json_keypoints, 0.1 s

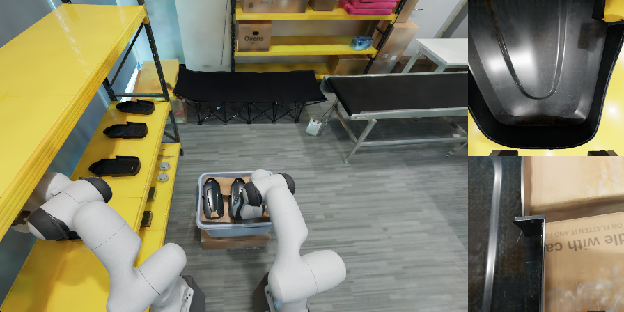R 521 -148 -191, 14 -1 -99, -7 -100 0, 43. L 335 737 114, -2 -53 -85, 100 -5 1, 42. Camera -124 2 1157, 63 -3 -78, -3 -100 2
{"right": {"points": [504.9, -147.8, -71.9, 523.5, -117.3, -190.6, 518.8, -179.7, -190.9]}, "left": {"points": [337.0, 801.0, 215.3, 365.4, 735.5, 114.1, 303.9, 738.3, 113.8]}}

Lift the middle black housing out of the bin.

{"right": {"points": [505.6, -146.9, -74.1, 524.4, -117.3, -192.9, 519.7, -178.1, -193.1]}, "left": {"points": [374.0, 770.6, 215.6, 398.4, 703.6, 114.3, 337.1, 710.2, 113.9]}}
